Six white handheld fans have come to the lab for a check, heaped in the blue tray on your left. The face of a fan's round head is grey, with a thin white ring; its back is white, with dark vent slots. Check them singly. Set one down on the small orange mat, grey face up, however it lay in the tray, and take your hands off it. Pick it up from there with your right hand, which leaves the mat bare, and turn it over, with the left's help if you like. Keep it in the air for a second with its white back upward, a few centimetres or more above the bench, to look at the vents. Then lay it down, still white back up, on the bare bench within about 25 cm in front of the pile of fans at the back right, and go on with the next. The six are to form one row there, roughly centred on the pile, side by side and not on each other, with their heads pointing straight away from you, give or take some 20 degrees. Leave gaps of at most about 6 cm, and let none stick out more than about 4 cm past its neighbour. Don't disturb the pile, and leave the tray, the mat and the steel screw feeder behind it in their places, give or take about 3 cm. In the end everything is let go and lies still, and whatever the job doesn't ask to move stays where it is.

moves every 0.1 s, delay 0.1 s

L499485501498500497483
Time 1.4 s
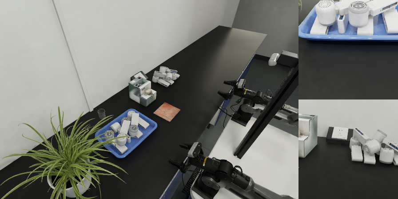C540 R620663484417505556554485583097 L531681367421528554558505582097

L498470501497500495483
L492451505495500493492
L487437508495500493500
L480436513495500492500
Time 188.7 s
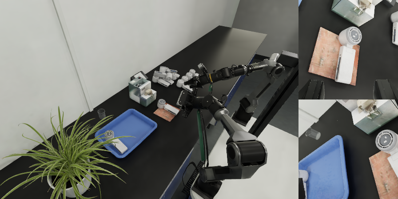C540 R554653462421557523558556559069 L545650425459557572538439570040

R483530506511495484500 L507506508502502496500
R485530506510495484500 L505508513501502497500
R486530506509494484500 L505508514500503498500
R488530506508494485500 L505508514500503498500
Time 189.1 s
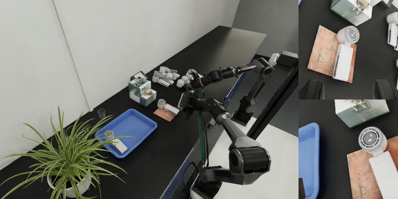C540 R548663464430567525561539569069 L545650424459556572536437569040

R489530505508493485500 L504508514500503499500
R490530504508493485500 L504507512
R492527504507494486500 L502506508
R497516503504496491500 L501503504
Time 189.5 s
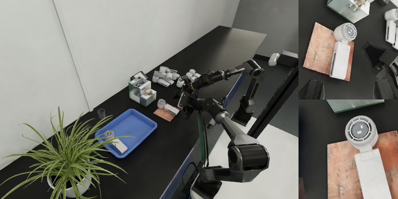C540 R543676465440576526559521578069 L546652427462556573537437568040

R500511502502497493500 L501500502
R501508502502497494500
R501508502502498494500
R502506502501498494500
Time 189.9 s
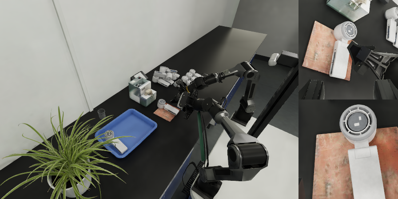C540 R541683466446580525555511582069 L546652427462557573538437568040

R504501501500500496500
R505499501500500497500
R505498501500500498500
R504498501500500497500
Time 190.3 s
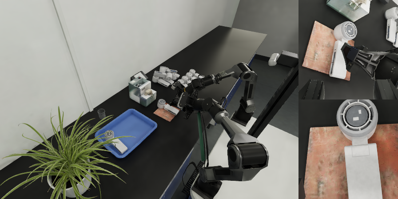C540 R540686466448582525554508584069 L546652427462557573538437568040

R504498500500500497500
R504498500
R506495500
R506492500
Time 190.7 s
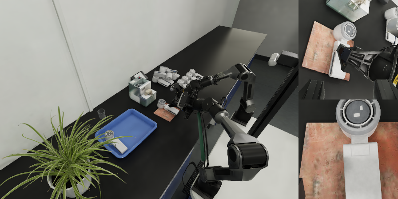C540 R540689467451583525552505585069 L546652427462556573537437568040

R506489500
R506489500
R506489499
R506489499
R506490499
R504491500
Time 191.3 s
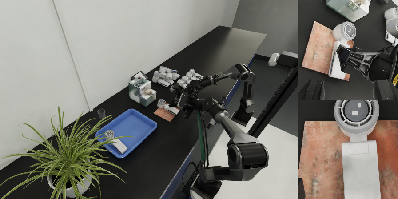C540 R540688467451583525553505585069 L546652427462556573537437568040

R503495500
R502499500
hold
R502501500
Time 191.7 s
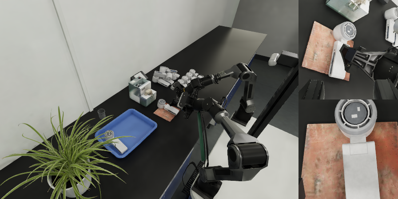C540 R541686467450583525554506584069 L546652427462556573537437568040

hold
hold
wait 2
R496508504500499497500
R492516508500499494500
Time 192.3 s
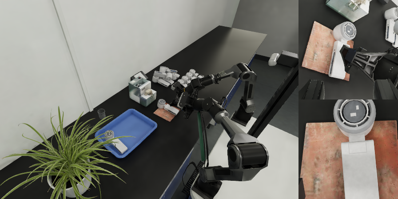C540 R541687467451583525554506584069 L546652427462556573537437568040

R487525512500498492500
R485531513500498491500
R485530512500498493500
R486526510500498495500
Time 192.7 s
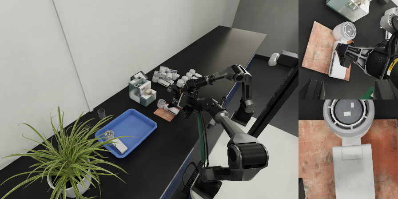C540 R537697471459588524553502585069 L546652427462556573537437568040

R486521508
R485518507
R485515505501499501500
R485512504501498503500
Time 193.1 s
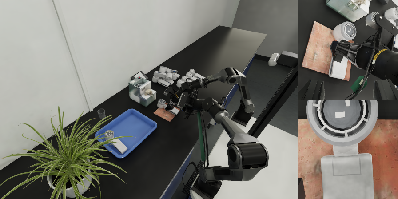C540 R535704473462589524553500585069 L546652427462556573537437568040

R486510503500498503500
R487507504501499503500
R490503503501499503460
R492499502501499503460
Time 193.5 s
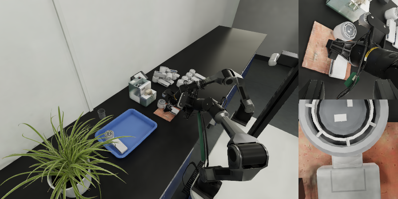C540 R533707474461589524553500585054 L546652427462556573537437568040

R492497501501499502460
R494497501501499502460
R494497501501499502460
R494497501501499502460
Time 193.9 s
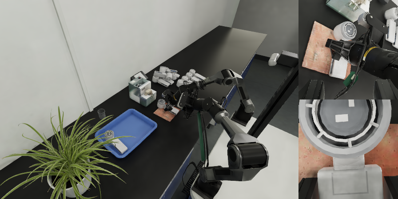C540 R533707474461589524553501585044 L546652427462556573537437568040

R497486500498501501490
R502476499495504501490
R506474497489509500490
R509475494484513501490
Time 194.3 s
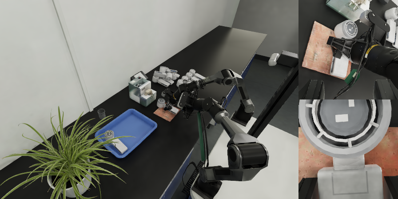C540 R533705474462590522556504583044 L546652427462556573537437568040

R507477491482515502490
R506479488480515502490
R505480486479515502490
R504480485479515502490
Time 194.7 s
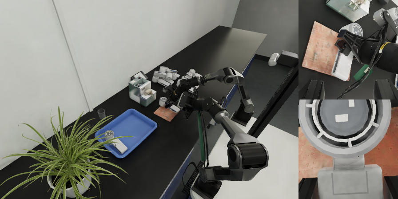C540 R535701471465593510569518570044 L546652427462556573537437568040

R502478483478515502490
R501477481477515503490
R501475480477514503490
R500474479476514503490
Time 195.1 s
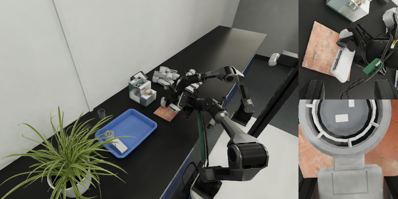C540 R536697467465594496580532551044 L546652427462556573537437568040

R499471478476513503490
R498469477475512503490
R498466476474511503490 L499501506499500499500
R497464476474511503490 L499501511
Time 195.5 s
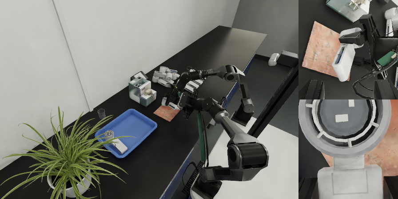C540 R535691462462591481585542531044 L546651428462557573537437568040

R498471480480507503490 L500501510
R498472481483506503490 L499502511498500500500
R498473482484504503490 L499502512
R498472482483504503490 L499502512
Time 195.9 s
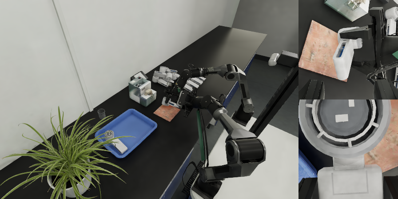C540 R534685459459586471587546516044 L546652432462558572536438569040

R498473482484504503490 L499502510
R499476484487503503490 L499501507
R499477484488502503490 L500499506500501501500
R499477485489501503490 L500498506
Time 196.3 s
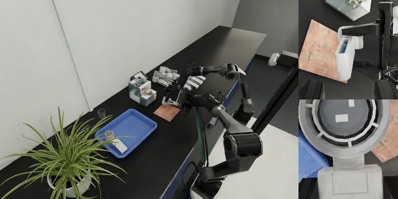C540 R534682457457583465587548508044 L545654434462560571535439571040

R499477484488501503490 L500498506
R499476484488501503490 L499498506
R500476484488501503490 L500498505
R500478486490501503490 L500497504
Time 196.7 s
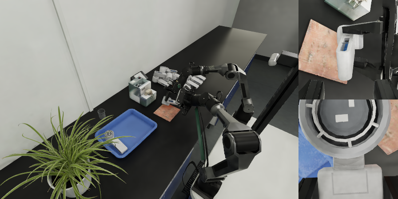C540 R533680456456581462587549504044 L545654436462560570535439571040

R500481487491500503490 L501496503
R500483487492499502490 L500495502
R500484487492499502490 L500495502
R500484487493499502490 L500496502
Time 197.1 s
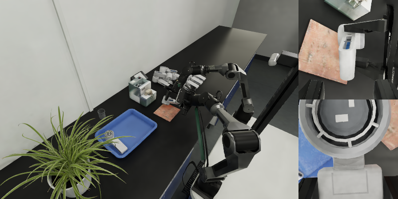C540 R533678456455580461587550503044 L545654436462560570535439571040

R500486487493499502490 L501496502
R500487489494500502490 L501496501
R500489492496500502490 L501498501
R500494495497500501490
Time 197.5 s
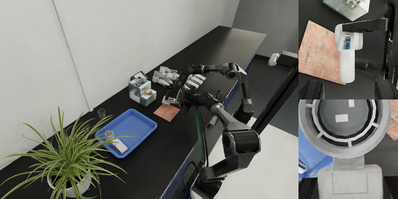C540 R533675453454578457586551500044 L545654436462559571536439570040

R500498497
R500501498
hold
hold
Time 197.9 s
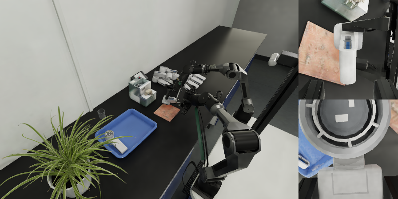C540 R533674453454577456586551499044 L545654437462559571537439570040

hold
L497505507
L493511514
L490518523500499499500
L487521525
L489516519
